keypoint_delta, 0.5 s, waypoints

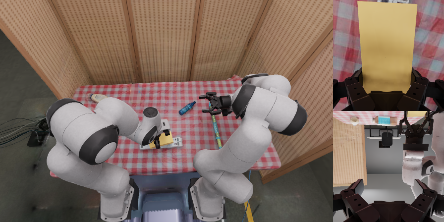R 195 837 598, -100 0 -7, 7 0 -100, 85. L -67 1040 461, 3 100 0, 26 -1 -97, 70. Camera 1116, 0 84 55, 100 0 0

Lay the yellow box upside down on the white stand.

R501499499500501502498501502 L507522503485501541503499463
